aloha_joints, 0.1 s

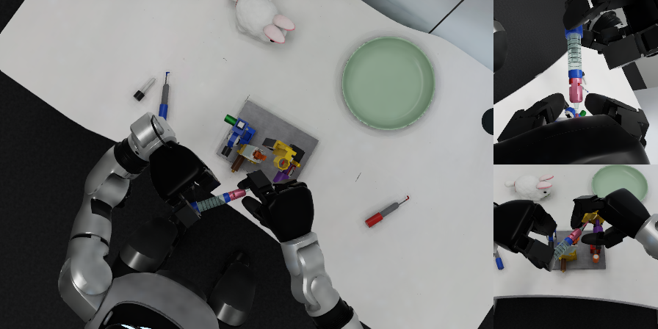R joints -58 -64 43 -31 25 19 -5, 273 -8 287, -1 76 -65, 54 55 64, 22, tips -10 59 134, -10 90 131, -47 33 64. L joints -51 31 -16 15 -43 -68 -73, 202 54 289, -32 -56 -76, -51 -58 64, 20, tips 4 67 124, 7 95 130, 44 39 55. Camera 242 -26 1392, 6 4 -100, 50 -87 0
[-0.891, 0.532, -0.280, 0.266, -0.757, -1.190, -1.271, 0.21, 0.004, 0.067, 0.124, 0.007, 0.095, 0.130, 0.044, 0.039, 0.055, -1.019, -1.125, 0.747, -0.537, 0.429, 0.332, -0.084, 0.24, -0.010, 0.059, 0.134, -0.010, 0.090, 0.131, -0.047, 0.033, 0.064]

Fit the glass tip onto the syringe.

[-0.891, 0.532, -0.280, 0.266, -0.757, -1.190, -1.271, 0.00, 0.004, 0.067, 0.124, 0.007, 0.096, 0.130, 0.044, 0.039, 0.055, -1.023, -1.110, 0.746, -0.549, 0.437, 0.315, -0.078, 0.36, -0.010, 0.058, 0.134, -0.011, 0.091, 0.132, -0.047, 0.033, 0.064]
